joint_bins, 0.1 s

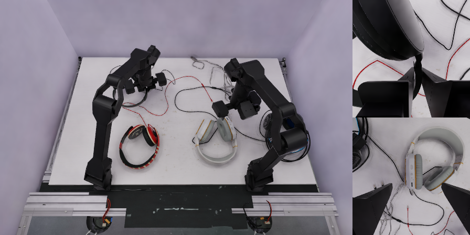R joints 19 91 80 -85 -3 177, 239 -216 157, -10 2 -99, -37 93 6, 86. L joints -22 127 108 -68 -5 -41, 417 154 70, 9 6 -99, 32 -95 -3, 8. Camera -244 22 959, 50 -1 -86, 0 -100 1

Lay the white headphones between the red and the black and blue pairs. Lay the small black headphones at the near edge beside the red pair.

128 128 128 128 128 128 255 128 128 128 128 128 128 0
